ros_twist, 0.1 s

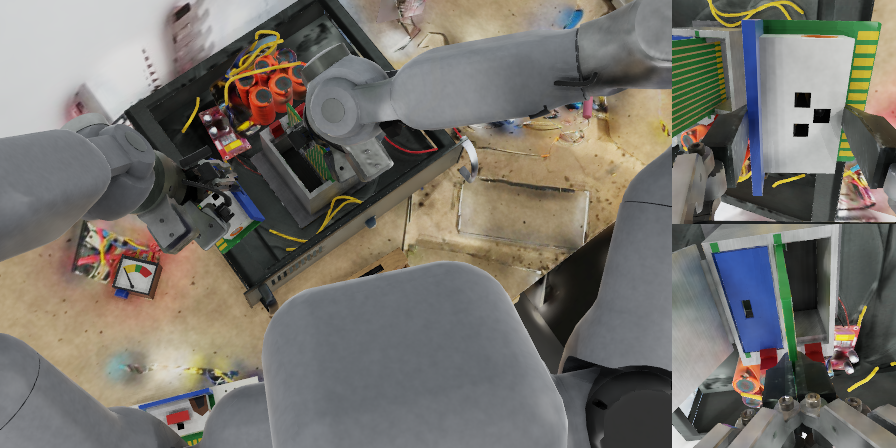R 471 -3 177, 30 13 -94, -43 90 -1, 5. L 380 132 211, 14 -31 -94, -40 85 -34, 55. Camera 4 45 1293, 28 -5 -96, -19 -98 0

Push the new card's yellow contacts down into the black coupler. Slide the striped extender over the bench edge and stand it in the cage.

right_twist: {linear: {x: 0.004, y: 0.000, z: -0.044}, angular: {x: 0.00, y: 0.00, z: 0.00}}
right_gripper: {position: 0.000}
left_twist: {linear: {x: 0.000, y: 0.000, z: 0.000}, angular: {x: 0.00, y: 0.00, z: 0.00}}
left_gripper: {position: 0.014}
